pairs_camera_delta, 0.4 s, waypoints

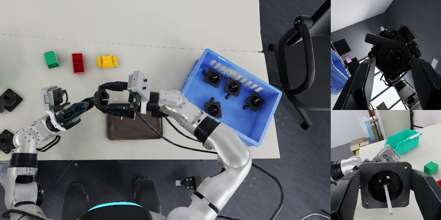R -147 -31 646, -99 -10 -4, 7 -89 46, 53. L -187 -19 670, 84 -44 -31, -20 28 -94, 38. Camera 860, 18 -21 -96

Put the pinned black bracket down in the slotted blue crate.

R: position x=+93 y=-3 z=+26 rotation rx=-6.2 ry=+13.2 rz=+4.7 grip=-41 | L: position x=-78 y=+15 z=+23 rotation rx=-5.3 ry=-23.3 rz=+0.5 grip=+2
